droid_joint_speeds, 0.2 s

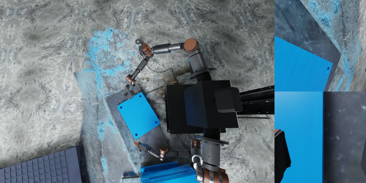R joints -40 68 19 -60 58 47 21, 548 -166 164, 29 32 -90, 48 -86 -15, 50. L joints -67 -106 88 -119 -11 43 -62, 443 341 218, 77 -32 -56, 52 -22 83, 67. Camera 444 62 1497, -1 -21 -98, -100 3 0

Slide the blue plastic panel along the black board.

[-0.06, -0.02, -0.03, -0.03, -0.06, -0.01, 0.11, 0.89, 0.00, 0.00, 0.00, 0.00, 0.00, 0.00, 0.00, 0.09]
